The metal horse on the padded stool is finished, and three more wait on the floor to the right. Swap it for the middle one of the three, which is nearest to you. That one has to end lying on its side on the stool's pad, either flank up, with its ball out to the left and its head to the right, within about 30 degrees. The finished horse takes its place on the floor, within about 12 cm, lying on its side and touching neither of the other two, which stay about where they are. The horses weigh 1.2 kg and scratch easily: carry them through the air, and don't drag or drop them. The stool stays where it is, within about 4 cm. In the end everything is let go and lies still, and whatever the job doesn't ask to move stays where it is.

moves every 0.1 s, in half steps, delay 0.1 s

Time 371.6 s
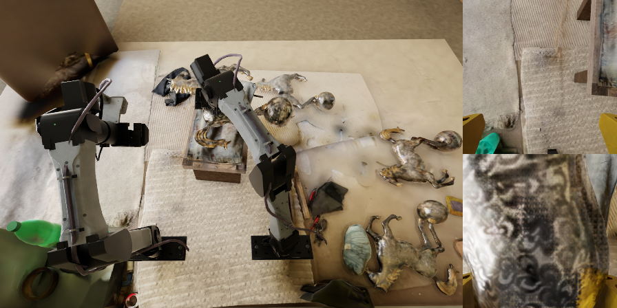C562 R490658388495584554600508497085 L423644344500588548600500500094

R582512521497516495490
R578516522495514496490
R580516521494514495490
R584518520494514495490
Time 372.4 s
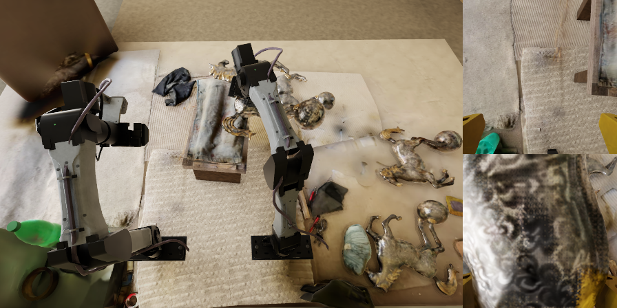C562 R519658397508584553596507474085 L423644344500588548600500500094

R563516518496506498490
R571518519497508499490
R557518517497506499490
R565518516496508498490
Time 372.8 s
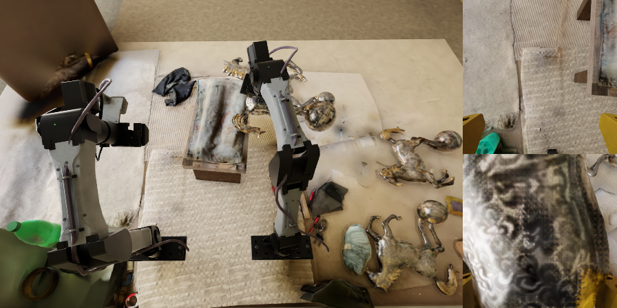C562 R530658399511585552594508467085 L423644344500588548600500500094

R568520514496508498490
R575520514496508498490
R559520513494506499490
R564522512494506499490
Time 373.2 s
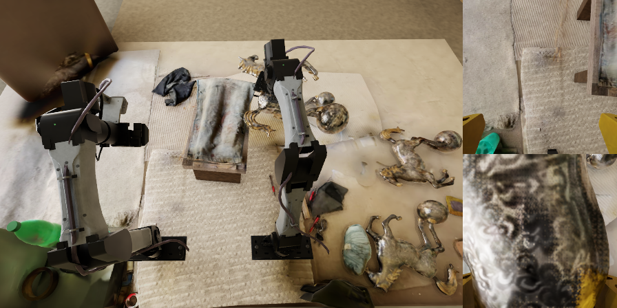C562 R542658400515585551591508460085 L423644344500588548600500500094

R568522511494508499490
R574522513494508499490
R559522513494506499490
R564530512493506500490
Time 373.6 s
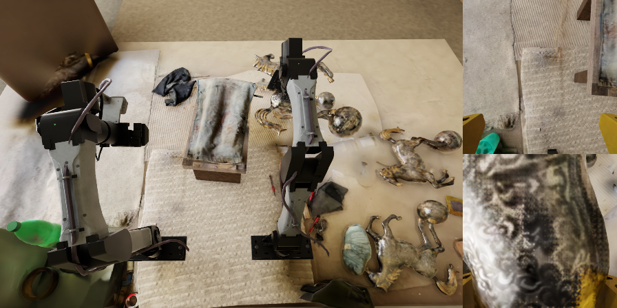C562 R553657400519585550588508452085 L423644344500588548600500500094

R567540513491506501490
R574550513488508501490
R559550513488504501490
R563556510487506502490
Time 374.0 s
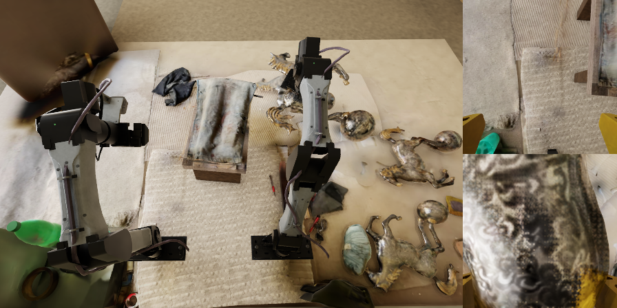C562 R565657399523585548583508445085 L423644344500588548600500500094

R563560508488506503490
R571566508488506503490
R556562510489504502490
R558574507488504503490
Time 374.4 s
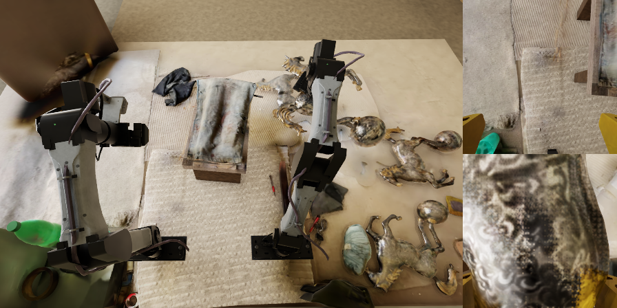C562 R576660398526586545579508439085 L423644344500588548600500500094

R557590502483504504490
R560606500480504506490
R547606497478502507490
R548618496477504509490
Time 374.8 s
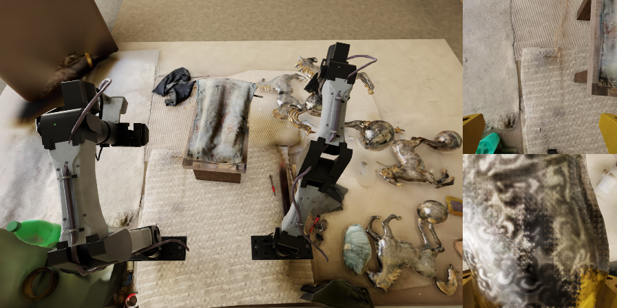C562 R587663397529585543575508434085 L423644344500588548600500500094

R548620496478502510490
R550626495478504510490
R539614493478500510490
R538620488478502510490
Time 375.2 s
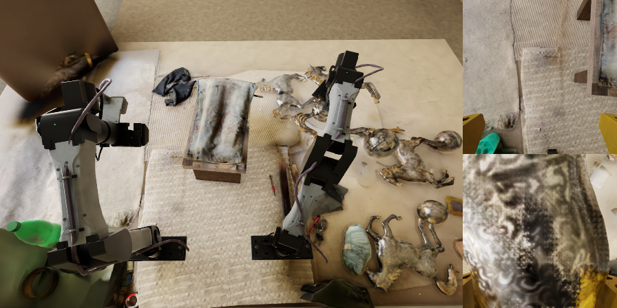C562 R596671396530588538571506430085 L423644344500588548600500500094

R538622491481502511490
R542630491481502511490
R531620489481500511490
R531626481481500511490
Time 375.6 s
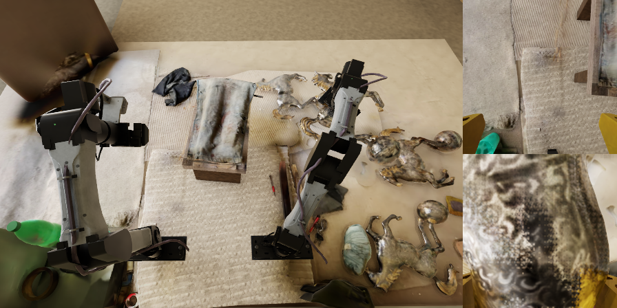C562 R603680395530589535568505427085 L423644344500588548600500500094

R531628481483500511490
R536634482483502511490
R524622481483500511490
R519630478482500512490
